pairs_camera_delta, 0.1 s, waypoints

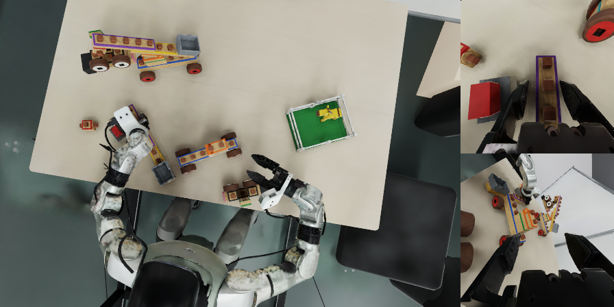R 62 33 751, -84 -48 24, 12 -60 -79, 71. L -319 -118 919, -35 -57 74, 87 -49 4, 51. Camera 935, 0 -7 -100

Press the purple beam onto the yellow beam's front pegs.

R: position x=+0 y=+0 z=-1 rotation rx=-0.3 ry=-0.1 rz=+0.2 grip=+1 | L: position x=+0 y=+0 z=+0 rotation rx=-0.3 ry=-0.1 rz=+0.4
